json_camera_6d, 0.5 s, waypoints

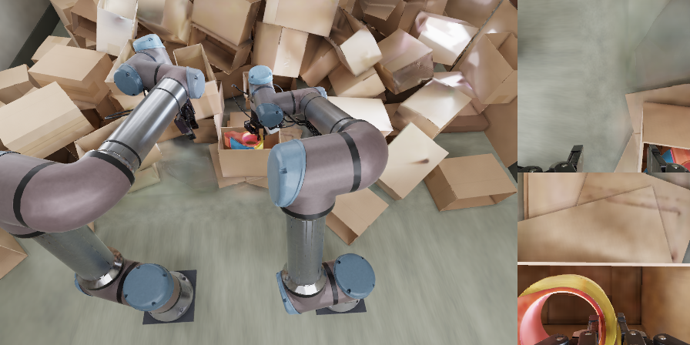R 10 -148 1121, 2 52 85, 100 -2 -1, 18. L -229 -144 963, 28 70 65, -1 -68 73, 60. Camera 1119, -1 -52 -86
{"right": {"position": [0.010, -0.148, 1.121], "rotation": [-0.014, -0.853, 0.522, 1.000, -0.020, -0.006], "gripper": 0.018}, "left": {"position": [-0.229, -0.144, 0.963], "rotation": [-0.961, 0.209, 0.179, -0.011, -0.678, 0.735], "gripper": 0.060}}

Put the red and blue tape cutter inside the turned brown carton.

{"right": {"position": [0.011, -0.113, 1.171], "rotation": [-0.014, -0.853, 0.522, 1.000, -0.021, -0.006], "gripper": 0.000}, "left": {"position": [-0.228, -0.144, 0.963], "rotation": [-0.961, 0.211, 0.179, -0.012, -0.678, 0.735], "gripper": 0.060}}
